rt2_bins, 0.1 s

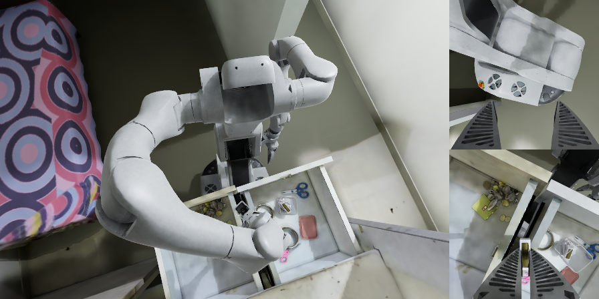R 131 -6 200, 6 3 -100, -57 82 -1, 13. L -214 184 -268, 37 -15 -92, -90 -31 -31, 119. Base. Camera 20 -102 1055, -23 3 -97, 14 99 0

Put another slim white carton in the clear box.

0 126 139 125 129 127 129 255 128 128 128 128 128 128 3 128 128 128
